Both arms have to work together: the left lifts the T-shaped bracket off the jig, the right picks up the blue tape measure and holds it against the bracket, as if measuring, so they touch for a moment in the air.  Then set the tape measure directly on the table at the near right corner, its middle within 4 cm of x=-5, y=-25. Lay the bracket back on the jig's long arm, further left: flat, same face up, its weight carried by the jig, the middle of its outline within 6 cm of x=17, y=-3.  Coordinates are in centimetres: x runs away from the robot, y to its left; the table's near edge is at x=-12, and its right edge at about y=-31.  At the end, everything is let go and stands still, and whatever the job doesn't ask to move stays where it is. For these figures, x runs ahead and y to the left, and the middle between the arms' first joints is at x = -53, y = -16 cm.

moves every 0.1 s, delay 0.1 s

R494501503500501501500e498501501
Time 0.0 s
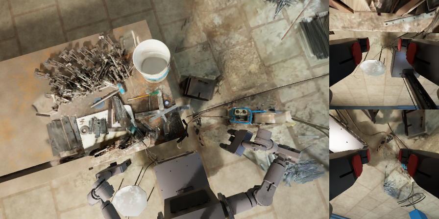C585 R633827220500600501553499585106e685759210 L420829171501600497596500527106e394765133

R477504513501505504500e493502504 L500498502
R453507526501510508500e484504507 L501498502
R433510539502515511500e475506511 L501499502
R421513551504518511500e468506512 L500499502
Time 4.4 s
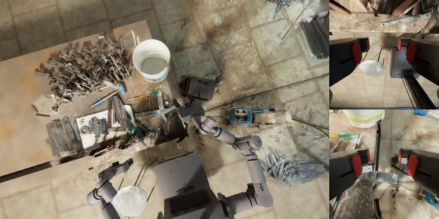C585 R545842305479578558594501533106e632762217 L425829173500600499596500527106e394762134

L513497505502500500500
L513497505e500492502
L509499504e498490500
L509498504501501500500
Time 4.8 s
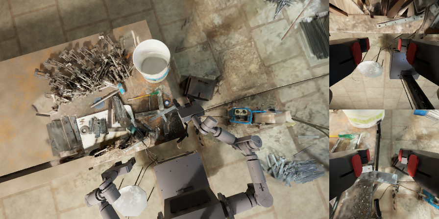C585 R545842305479578558595501533106e632762217 L430828175500600502596500526106e394758136

L511498504502501501500
L512498505
L514497505502500500500
L514497505
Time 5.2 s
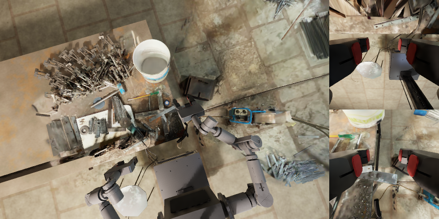C585 R545842305479578558595501533106e632762217 L434827176499600503597500526106e395757138

L513498505502501500500
L513498506
L509498504
L510498504501500501500
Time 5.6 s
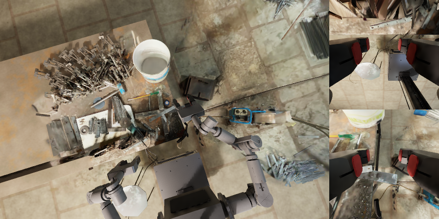C585 R545842305479578558595501533106e632762217 L439826178499600505597499525106e398756141

L512498504502500501500
L513497505
L513497505502500500500
L514498505
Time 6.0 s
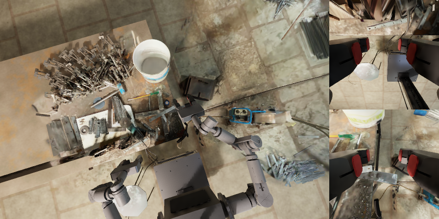C585 R545842305479578558595501533106e632762217 L444825180498600507597500525106e401755144

L514498505502501501500
L513497506
L509498504
L509498504502500500500
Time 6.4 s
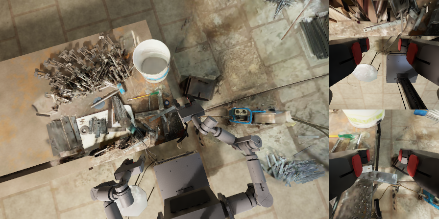C585 R545842305479578558595501533106e632762217 L449824182497599510597500524106e405754147

L512498504
L514498505e514504510
L514498505502500500500e516505511
L513497505
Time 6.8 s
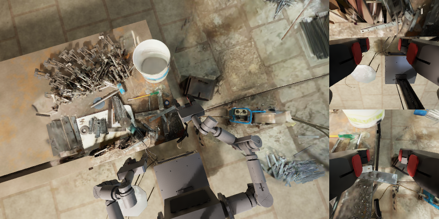C585 R545842305479578558595501533106e632762217 L454823184497599512597500524106e409754150

L513497505502501501500
L513498505
L509499504
L509498504501500500500
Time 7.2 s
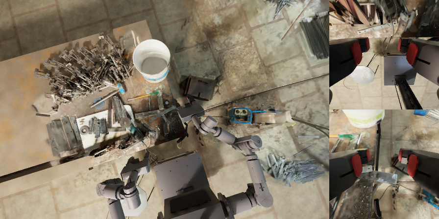C585 R545842305479578558595501533106e632762217 L459822186497599514597500523106e414754153

L512498504502500500500e514504507
L514497505e517505509
L513498505502501501500
L513498505
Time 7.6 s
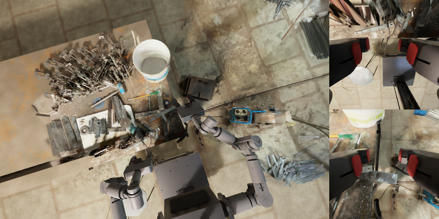C585 R545842305479578558595501533106e632762217 L464821188496599516597500523106e419755156

L513498505
L512497505502500500500
L509498504
L509499503e513505505
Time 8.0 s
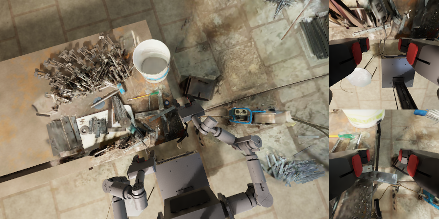C585 R545842305479578558595501533106e632762217 L469820190496598519598500522106e423754158

L509498503e515506505
L509498503501500500500
L508499503
L507499503501500501500
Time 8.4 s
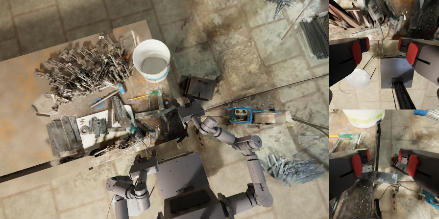C585 R545842305479578558595501533106e632762217 L472820191496598520598500522106e428755159

L506499502
L505499502
L505499502501500500500
L505499502
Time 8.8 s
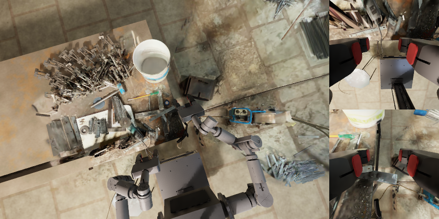C585 R545842305479578558595501533106e632762217 L474819192495598521598501522106e430754160

L504499502
L504499502
L504499501501500500500e506504501
L503500501e506505501
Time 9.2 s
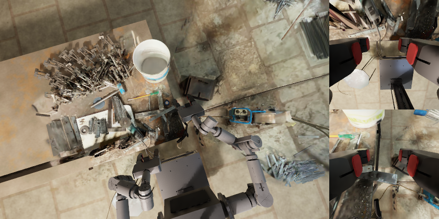C585 R545842305479578558595501533106e632762217 L476819193495597522598500522106e432754161

L502500501
L502500501
L503500501
L503499501
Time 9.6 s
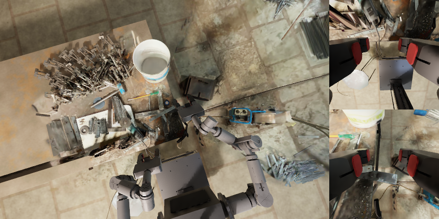C585 R545842305479578558595501533106e632762217 L477819193495597522598500522106e433755161

L502499501
L502500500
L502500500501501500500
L502499501
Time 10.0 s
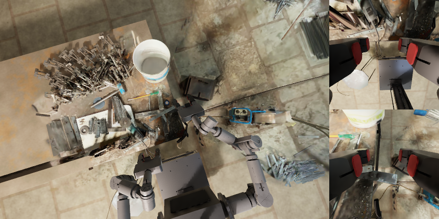C585 R545842305479578558595501533106e632762217 L478819193495597522598500521106e434755161

L502499501
L502500501
L503500501
hold
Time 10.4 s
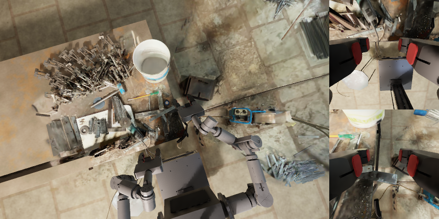C585 R545842305479578558595501533106e632762217 L479819194495597523598500521106e434755162

hold
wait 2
L502501502e501501500
L508505508501499499500e504505501
L516510517501498497500e507510501
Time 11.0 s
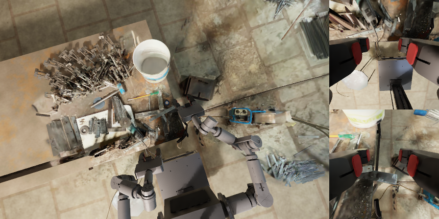C585 R545842305479578558595501533106e632762217 L480819195495597524598500521106e436755162

L523515525502497496500e511515501
L527519533503497495500e514519501
L528522540504497495500e516523500
L526524545506497497500e519524499
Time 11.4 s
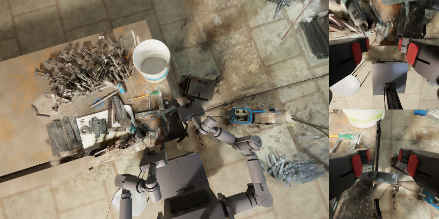C585 R545842305479578558595501533106e632762217 L490825207500596527597493525106e440761162

L524526549507498498500e521525498
L519527552508499500500e522526496
L514526552509499502500e523525495
L511524550510500504500e524524494
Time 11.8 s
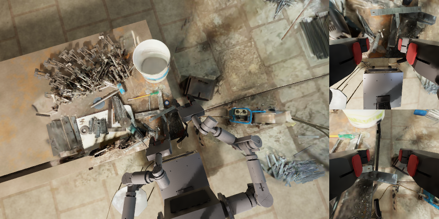C585 R545842305479578558595501533106e632762217 L498837227500593537596489527106e449771161

L508522547510501505500e523523493
L505518542509502506500e521520492
L503514537509503507500e519517492
L502511531508504507500e517515492
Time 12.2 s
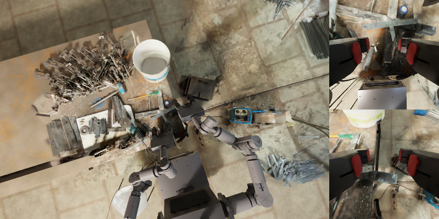C585 R545842305479578558595501533106e632762217 L501845246494587549597494524106e458780158

L502507524507504507500e514512493
L502504517505503505500e511508495
L502502509503502503500e506505497
L500501504e503502499
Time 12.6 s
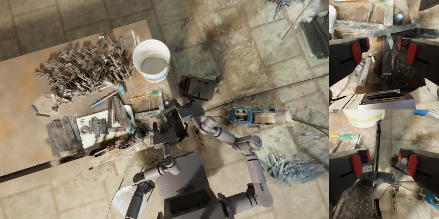C585 R545842305479578558595501533106e632762217 L502848255489581557598500518106e463785155

hold
hold
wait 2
L501506500
L501512499
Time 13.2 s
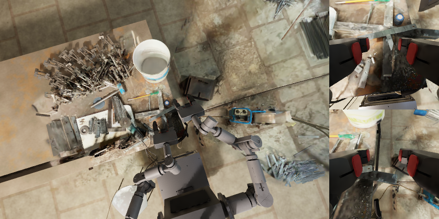C585 R545842305479578558595501533106e632762217 L502849256489581558598501518106e464785155

L500515499
L500515500
L499514500
L500513500e506511493
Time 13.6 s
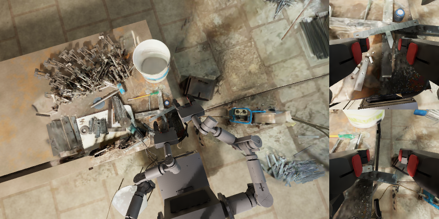C585 R545842305479578558595501533106e632762217 L503854256489581558598500517106e464788153

L500513500e507512492
L500513499
L500506504
L499502508
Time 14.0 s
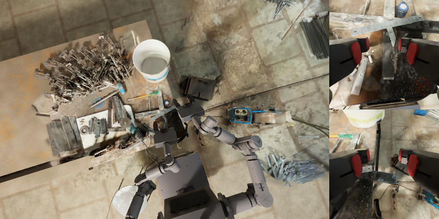C585 R545842305479578558595501533106e632762217 L502859256489581558598501518106e465792151

L500500500
L500500500
hold
hold
